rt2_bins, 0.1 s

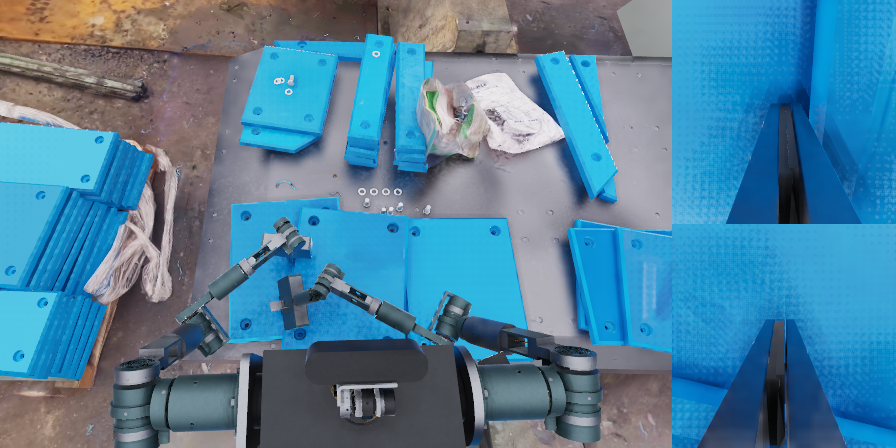R 251 213 78, 2 49 -87, 98 15 11, 0. L 422 177 57, -4 1 -100, -12 -99 0, 0. Camera 27 42 1396, 36 -2 -93, -3 -100 1

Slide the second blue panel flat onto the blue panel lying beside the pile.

0 127 128 126 127 130 129 255 128 128 128 128 128 128 255
